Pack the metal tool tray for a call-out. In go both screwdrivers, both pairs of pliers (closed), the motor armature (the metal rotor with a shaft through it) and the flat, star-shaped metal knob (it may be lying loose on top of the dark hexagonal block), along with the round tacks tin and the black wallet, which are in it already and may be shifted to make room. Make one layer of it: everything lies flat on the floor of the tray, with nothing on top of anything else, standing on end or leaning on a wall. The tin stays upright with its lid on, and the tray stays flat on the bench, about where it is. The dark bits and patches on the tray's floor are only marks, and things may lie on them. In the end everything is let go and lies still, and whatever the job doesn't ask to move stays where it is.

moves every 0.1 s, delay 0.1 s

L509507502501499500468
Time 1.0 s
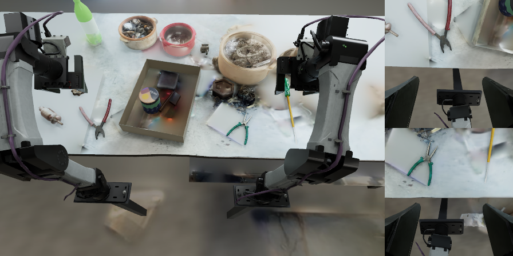C562 R579638355503589545600499496087 L401638360499590544600501501087

L519513505501497500468
R497506500500502500500 L530520507502496500480
R494513501500504500500 L533518509505493501500
R492517501501506500500 L532516510508491501500
R493508501503505500500 L520508509508490501500
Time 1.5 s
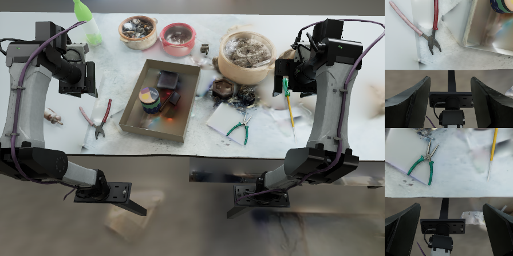C562 R578643355502591542600500495087 L411648362500591541600500499055

R492509502506509499500 L519508511509489501500
R489516503506511498500 L521511512509489501500
R485527502505513498500 L529517512508490501500
R490517504506512499500 L521510510507491501500
R492517507507514499500 L520509512508489501500
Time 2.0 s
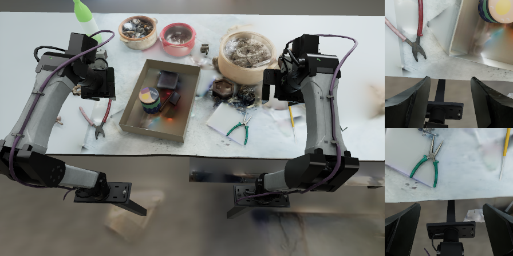C562 R572654354505592540599500489087 L423656364497589545600501504055

R491518509508515498500 L522512513508489501500
R487526507507516498500 L530520513507490501500
R491517507506513499500 L522515511505491501500
R493516508507515499500 L521517514505490501500
R492518509508516499500 L522519515506489501500
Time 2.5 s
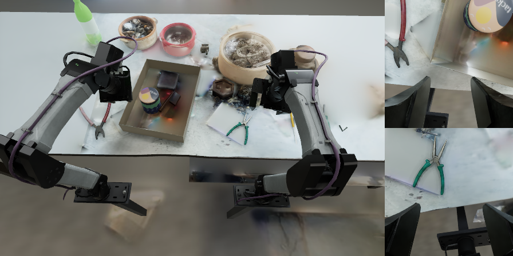C562 R566665356511591539597499476087 L434661367494587549599501510055

R487527507506516498500 L529524514505490501500
R491518506506513499500 L522519511504491501500
R492518509507514499500 L521518513505490501500
R492522510507515499500 L523520513506489502500
R488529508505515498500 L527523513506490502500
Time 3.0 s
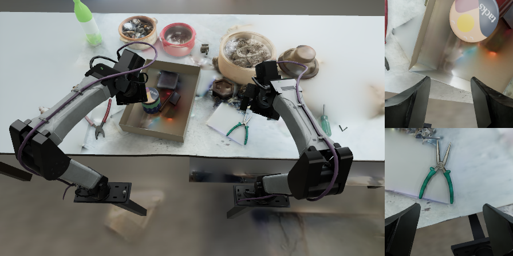C562 R560677357517590540593499463087 L447670370490585552598501517055

R491523507504513498500 L521521510504491502500
R496521510504511498500 L511520510504492502500
R500519510504509499500 L505518511504493502500
R501519509503507498500 L503519510504495502500
R500517508502506498500 L504519508503496502500
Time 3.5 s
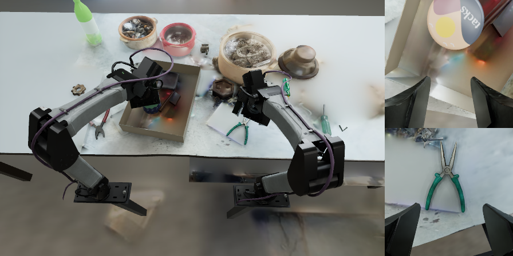C562 R557687359521589540589500454087 L454678373487584553597501522055

R500513507502504498500 L503516506502497502500
R500510506502504498500 L502512506502497502500
R501510504502503498500 L501511505502497502500
R501510503501503498500 L500512504502497502500
R501511502501503498500 L500513503501497503500
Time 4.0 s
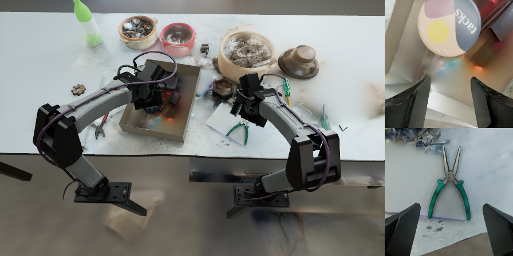C562 R556691360522589540588501452087 L456682375487583554597500523055

R501510503501503498500 L501513503501498503500
R502508502501503498500 L500510503501498503500
R502505501500502497500 L498507501501498503500
R503503500500502497500 L497504501501498503500
R503502500500502497500 L497504500501498503500
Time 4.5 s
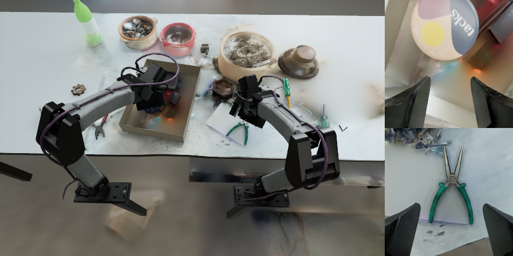C562 R556693361522589541587501451087 L457684376487583554597500524055

R503502500500502498500 L497504500501498503500
R503502499500502498500 L496504499501498503500
R503502499500502498500 L496504499501498503500
R503502499500502498500 L496505499500498503500
R503502499500502498500 L496504499501498503500
R503502499500502498500 L497503499501498503500
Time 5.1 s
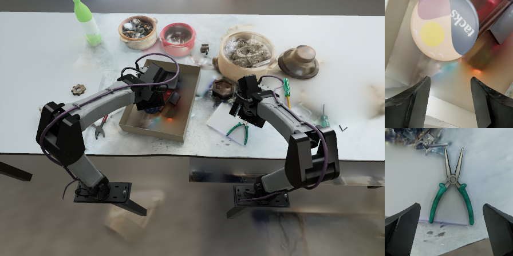C562 R556693362522588541587501451087 L457685376487583555597500523055

R503502498499502498500 L497503499501498503500
R503502498499502498500 L496503499501498503500
R503502498499502498500 L496503499500498503500
R503502498499502498500 L496503499500498503500
R501501499500501499500 L492510500500498504500
R500500500500500500500 L489517501500498505500
L486530501500498505500
L486539501500499505500
L488543503501499504500
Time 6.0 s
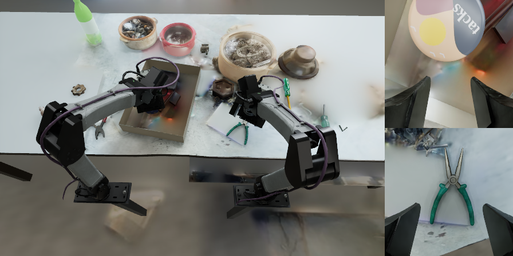C562 R556693362522588542587501451087 L455692374486583553597502523055

L491542506502499504500
L493535508503499503500
L495529509504499502500
L494520508504498502500
L494514508503498502500
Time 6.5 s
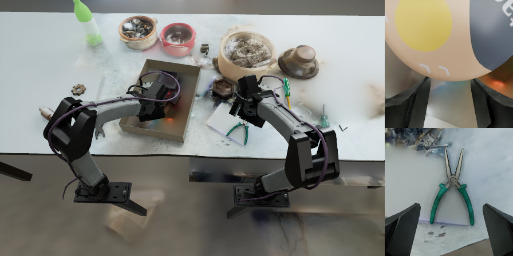C562 R556693362522588542587501451087 L455706374485584553597503523055

L493508509503498503500
L491505509502498503500
L488504513501499503500
L486503518501499503500
R502508498499501498500 L487502526501499503500
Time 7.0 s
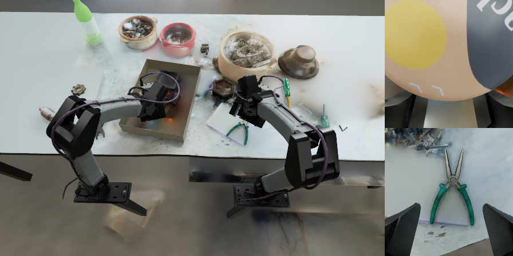C562 R556693362522588542587501451087 L454708376485583554597502524055

R503516496498503496500 L491498533
R503528495498503495500 L492498538
R503536497499503496500 L491498538500501501500
R502525501501502497500 L493498527
R502518506503502498500 L495498525
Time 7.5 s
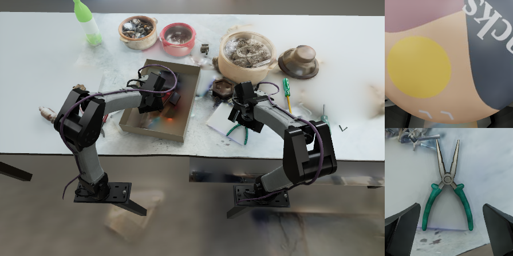C562 R556704358526590536586495450087 L451708389483582555597503526055

R500512509505502499500 L496498525500503500500
R501513506504502499500 L496499525
R501511503 L495499522
R501507504 L495499520
R501504505 L497500518
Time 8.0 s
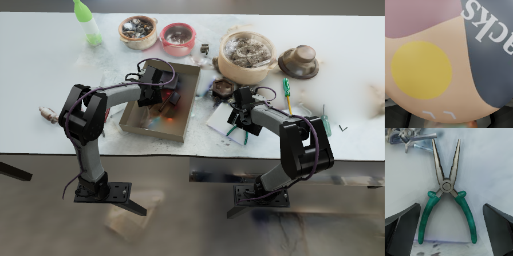C562 R556708360526589539586497449087 L450707397484581556597502524055

R501504503 L496500515500501499500
R501504501 L496500513
R502504500 L497500511
R501503500500500499500 L497500513
R500502501500500500500 L497501513
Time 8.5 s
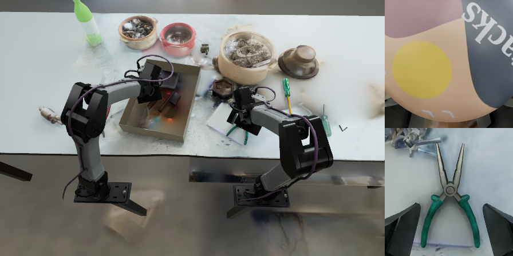C562 R556708361525588540586498449087 L449707400485581556597501524055

R499501501500499501500 L497501512
L497501509
L498501506
R499502500 L498502504
L498502504
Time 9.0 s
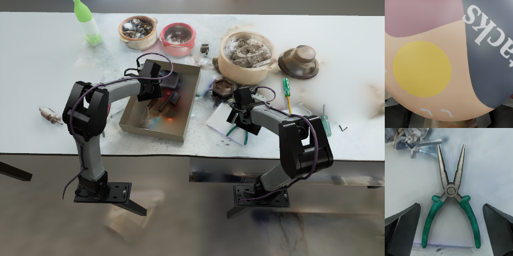C562 R556708361525588541586499449087 L449707403485581557597501524055

R499502499 L498502504
R499502499 L498502504
R499502499 L498502504
R499502499 L498502502
R499502499 L498502499
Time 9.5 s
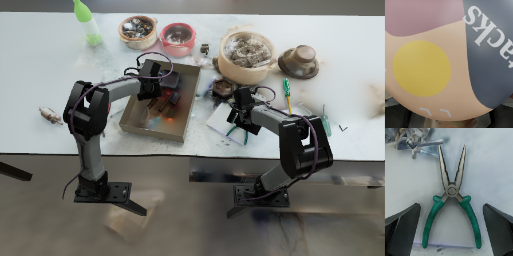C562 R556708361525588541586499449087 L449707404486581557597500524055

R500502499 L499502498
R500502499 L499502498
R499502499 L499502497
R499502499 L499502498
R499502499 L499502497
R499502499 L499502497
R499502499 L499502497
R499502499 L499502498
R499502499499499500460 L499502497
R499502499499500500460 L499502497
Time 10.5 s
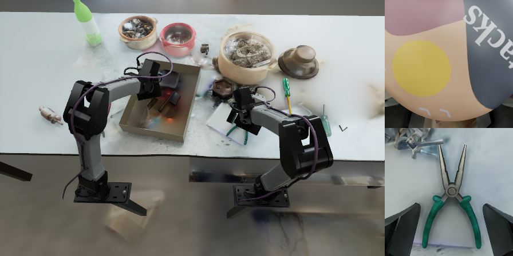C562 R556708361525588541587499450072 L449707404486581557597500523055

R499502499499500500460 L499502498
R500501499499501501460 L499502497
R500501499499501501460 L499502498
R499501499499501501460 L499502498
R498501499499501501460 L499501498
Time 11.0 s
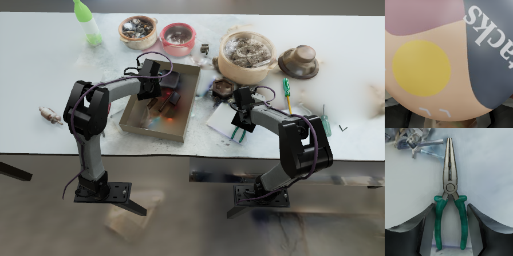C562 R556708361525588541587499450043 L449707404486581557597500523055

R498502498 L501497490
R499501499 L503493482
L502483482
L500472483
R499501499 L498456485499499500500
R499501499 L497443489500498499500
R499501499 L496435492501497498500
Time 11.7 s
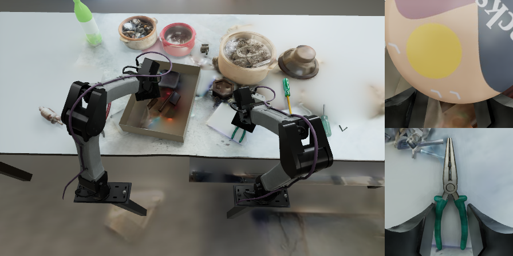C562 R556708361525588541587499450043 L448704401485583554597503523055

R499501499 L484441489500493498500
R499501499 L473450482497490498500
R499501499 L463459479495488499500
R499494499 L457469478495488499529
R499486499 L456475478496489498529
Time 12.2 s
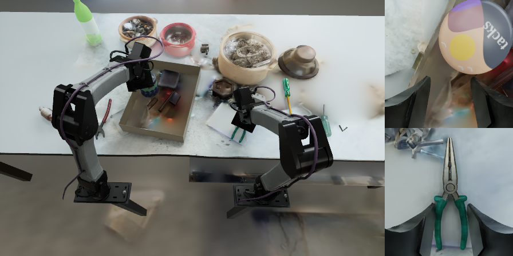C562 R556708361525588541587499450043 L439686400481584551595503531065

R500479499 L455479477497490498518
R501479501 L469483480499493498500
R498466505503499499490 L469490478498494499500
R495454507505498499490 L468495476496494499500
R493443508506498499490 L460496475496493498500
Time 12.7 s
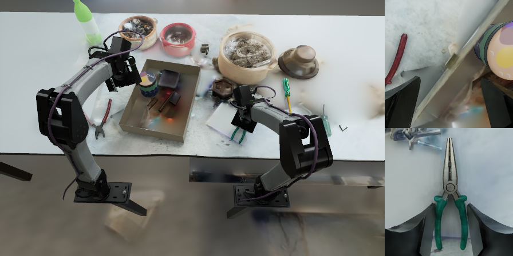C562 R555706359524591535586497449043 L426682398478585547591501541083

R495451506507498499490 L468494479497495499500
R491452502505498498490 L469493478497495499500
R488454499504498498490 L469493478497496499500
R483448501504497498490 L463495476496495498500
R490457502505499497490 L469494478497495499500
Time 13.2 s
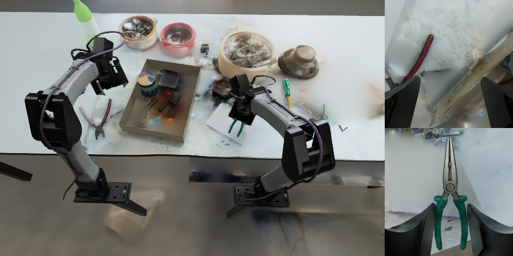C562 R549692361521590537588499452043 L411683395476587542587501549083

R486465501504500497490 L471494478497496499500
R480472499503500496490 L471494477497496499500
R471472501503499496490 L465495475496495498500
R481477504504500496490 L472495478497496499500
R482481504504501495490 L473495478497496499500
